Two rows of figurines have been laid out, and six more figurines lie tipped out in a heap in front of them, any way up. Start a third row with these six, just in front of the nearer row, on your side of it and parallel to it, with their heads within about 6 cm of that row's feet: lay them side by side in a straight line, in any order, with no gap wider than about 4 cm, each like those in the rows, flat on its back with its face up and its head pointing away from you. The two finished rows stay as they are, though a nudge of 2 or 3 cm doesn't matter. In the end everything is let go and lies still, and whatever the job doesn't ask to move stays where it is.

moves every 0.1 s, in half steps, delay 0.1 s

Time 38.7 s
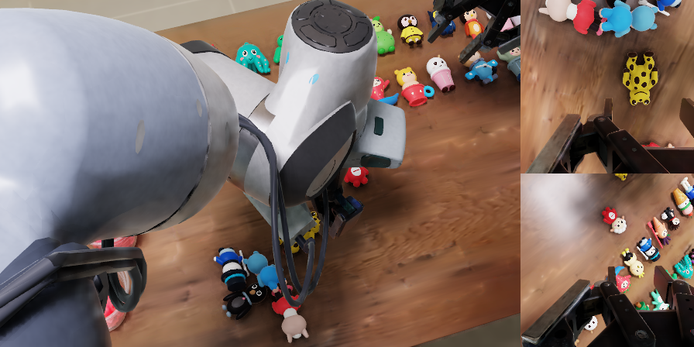C561 R557665387456589489415462537044e586550288 L515697347500600500439500579067e461561270

L488564497
L492564501
L498558506
L501550508
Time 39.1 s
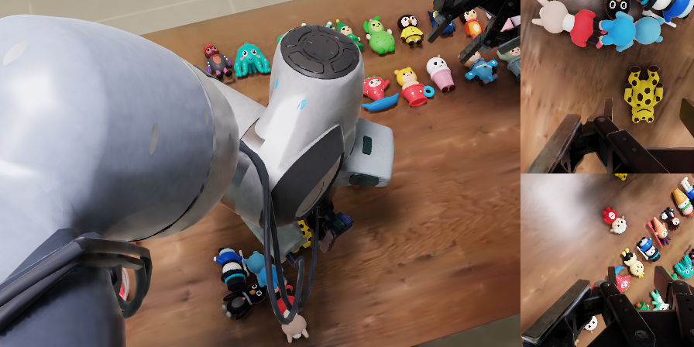C561 R557665387456589489415462537044e586550288 L513704345500600500439500579067e462562272

L503544508
L505534508
L505530510
L505528510
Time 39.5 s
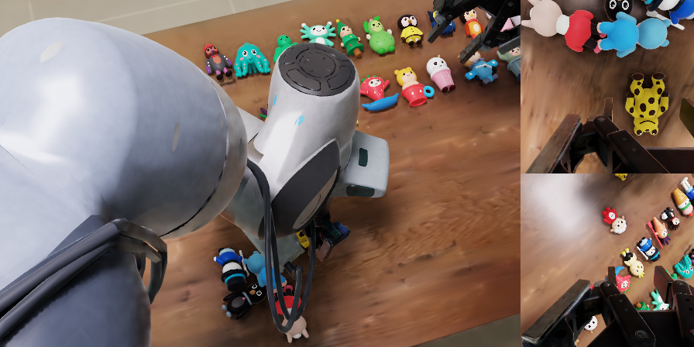C561 R557665387456589489415462537044e586550288 L513709345500600500439500579067e464564274

L505526510
L505526510
L505526512
L505524512
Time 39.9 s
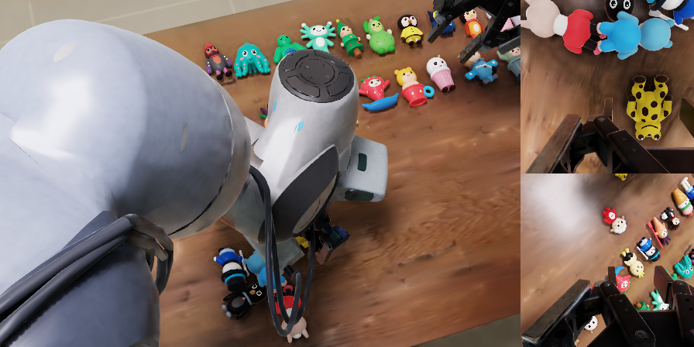C561 R557665387456589489415462537044e586550288 L513711344500600500439500579067e464565275

L505524512
L505522512
L505520512
L505518512
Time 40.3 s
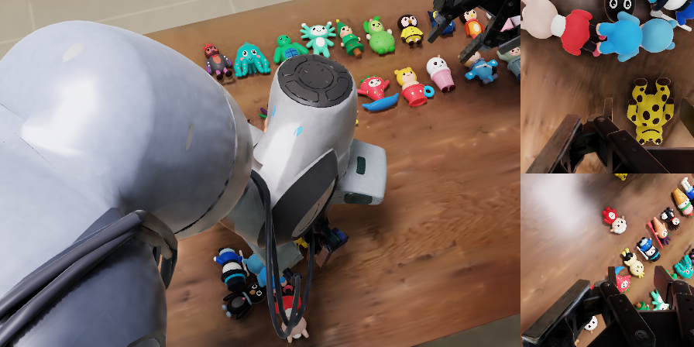C561 R557665387456589489415462537044e586550288 L513712344500600500439500579067e465566276

L505516512
L507514513
L507514513
L505512512
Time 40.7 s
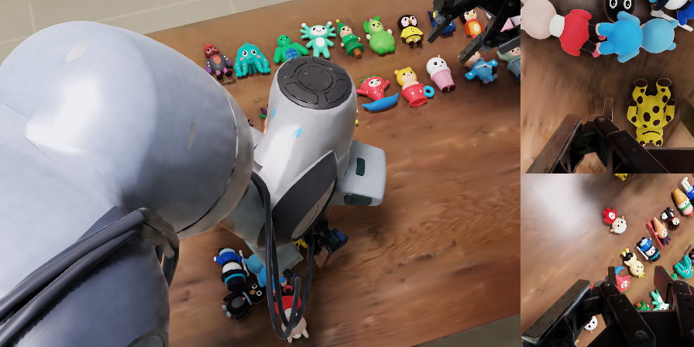C561 R557665387456589489415462537044e586550288 L513713345500600500439500579067e465566276

L505510510
L503506508
L502502504
hold
